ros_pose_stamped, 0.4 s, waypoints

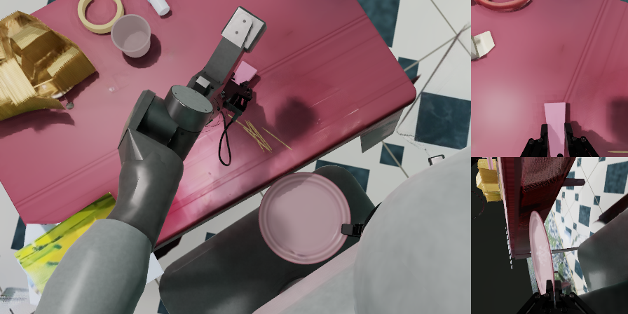R 85 -113 -44, 63 71 -31, -23 -21 -95, 2. L 384 -85 32, 21 -52 -82, -92 -39 1, 22. Camera 118 89 1017, 16 -10 -98, -54 -84 0
right_pose: {position: {x: 0.0845, y: -0.1130, z: -0.0443}, orientation: {x: -0.753, y: 0.300, z: -0.198, w: 0.551}}
right_gripper: {position: 0.0017}
left_pose: {position: {x: 0.3844, y: -0.0845, z: 0.0322}, orientation: {x: 0.796, y: -0.528, z: 0.246, w: 0.166}}
left_gripper: {position: 0.0217}

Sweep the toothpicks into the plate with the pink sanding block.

right_pose: {position: {x: 0.0853, y: -0.1135, z: -0.0442}, orientation: {x: -0.754, y: 0.298, z: -0.198, w: 0.551}}
right_gripper: {position: 0.0000}
left_pose: {position: {x: 0.4023, y: -0.0893, z: 0.0362}, orientation: {x: 0.774, y: -0.558, z: 0.243, w: 0.175}}
left_gripper: {position: 0.0104}
